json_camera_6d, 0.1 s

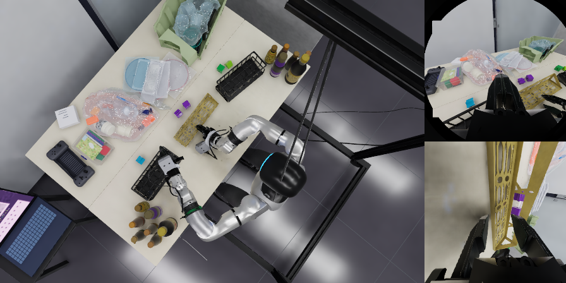R -54 -58 1409, -61 -41 68, -49 -48 -73, 39. L -201 28 1212, -46 -82 34, 88 -46 7, 0. Camera 1410, 0 -16 -99
{"right": {"position": [-0.054, -0.058, 1.409], "rotation": [-0.623, 0.777, -0.090, -0.494, -0.480, -0.725], "gripper": 0.039}, "left": {"position": [-0.201, 0.028, 1.212], "rotation": [-0.096, -0.331, -0.939, 0.883, -0.463, 0.073], "gripper": 0.000}}

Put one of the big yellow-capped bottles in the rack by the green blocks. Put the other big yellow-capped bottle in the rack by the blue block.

{"right": {"position": [-0.054, -0.050, 1.405], "rotation": [-0.620, 0.776, -0.115, -0.479, -0.491, -0.728], "gripper": 0.040}, "left": {"position": [-0.202, 0.028, 1.212], "rotation": [-0.096, -0.331, -0.939, 0.883, -0.464, 0.073], "gripper": 0.000}}
